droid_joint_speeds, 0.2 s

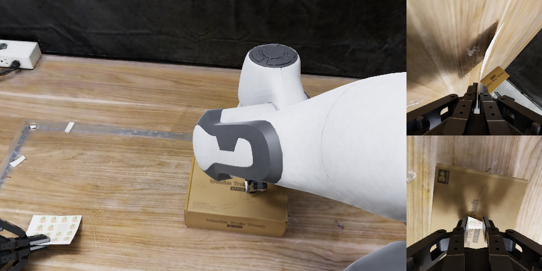R joints 23 27 -5 -112 3 139 52, 593 -63 99, 1 -1 -100, -99 -15 -1, 21. L joints 31 29 7 -137 -81 108 -11, 439 340 52, 50 -78 -39, 71 11 69, 2. Camera 126 -1 804, 63 5 -77, 10 -100 1

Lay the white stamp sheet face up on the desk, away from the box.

[0.00, 0.03, 0.00, 0.00, 0.00, 0.02, 0.00, 1.00, -0.02, 0.10, 0.00, 0.05, 0.00, 0.05, -0.07, 1.00]
